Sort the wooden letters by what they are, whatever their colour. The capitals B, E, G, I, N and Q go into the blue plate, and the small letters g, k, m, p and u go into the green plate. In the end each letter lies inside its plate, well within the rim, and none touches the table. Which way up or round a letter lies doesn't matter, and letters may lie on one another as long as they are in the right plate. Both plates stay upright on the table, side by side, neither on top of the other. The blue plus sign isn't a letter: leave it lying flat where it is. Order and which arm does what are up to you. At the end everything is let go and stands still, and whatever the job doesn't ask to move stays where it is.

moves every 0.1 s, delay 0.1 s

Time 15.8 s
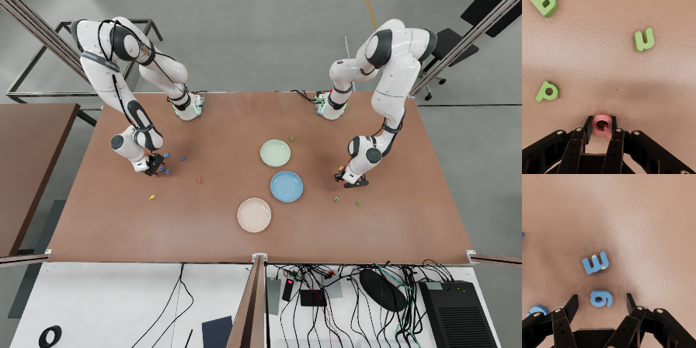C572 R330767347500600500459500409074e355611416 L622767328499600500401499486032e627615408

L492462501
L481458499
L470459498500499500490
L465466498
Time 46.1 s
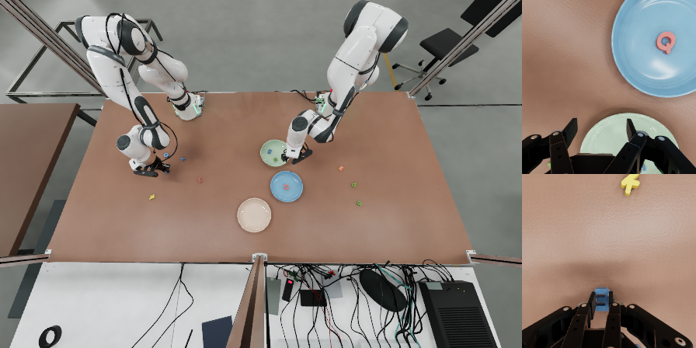C572 R345760342501600498401501513022e361609420 L545750358503600500414503449075e604608425

R529476510 L531496498500499504500
R533478511 L531496499500498504500
R539482511 L533496498500498504500
R541485511 L534496497499498504500
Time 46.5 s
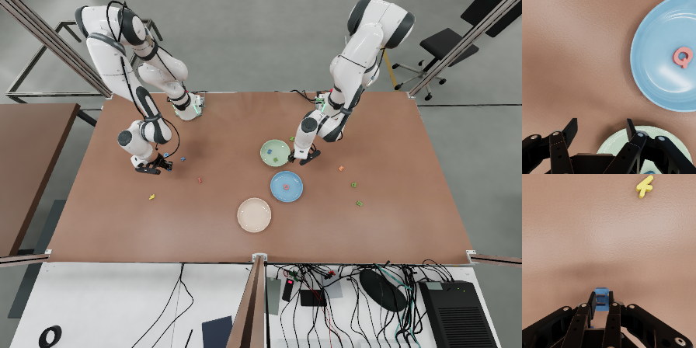C572 R354753344502600498401502513022e363605427 L555750357503600501416503446075e608607427

R542488511502501502490 L533496497499498504500
R543491511502501502490 L534497497499498504500
R544493510502502502490 L534497498499498504500
R542494510501501502490 L533497497499498504500
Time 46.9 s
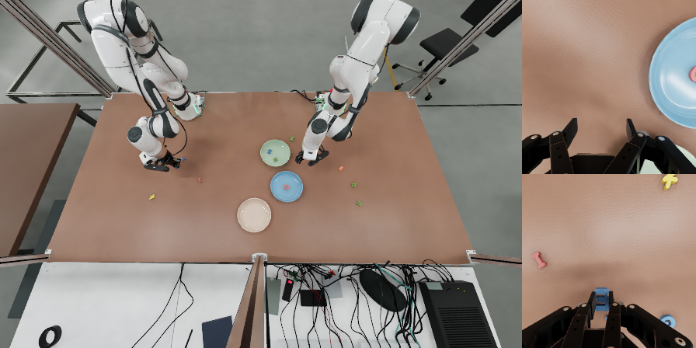C572 R367750346502600499401502513022e365603432 L565750355503600501417503444075e611605429

R542495509 L534496497499498504500
R543496509501501503490 L534496497499498503500
R542497509501501503490 L533496497499498503500
R543498509501501503490 L533496497499498504500
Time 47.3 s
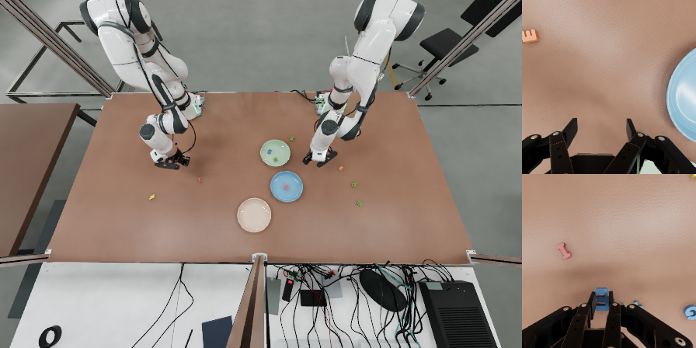C572 R381749349502600499401502514022e368603434 L576750354503600501419503441075e614604431

R543498509 L534496496499498504500
R542498508 L533496496499498504500
R542498507501501502490 L534496496499498504500
R543498506 L533497496498498504500
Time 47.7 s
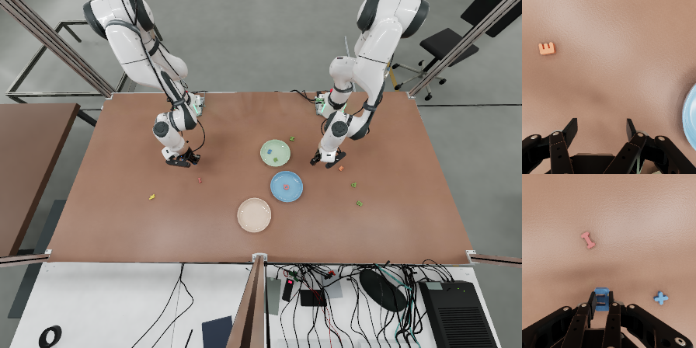C572 R395749353502600500401502514022e370603435 L586750353503600502421504439075e617603432

R543498504500502502490 L532497496498498503500
R545498502500502503490 L533498496498498503500
R547498501500502503490 L533498496498498503500
R547499500501501503490 L533498495498498503500
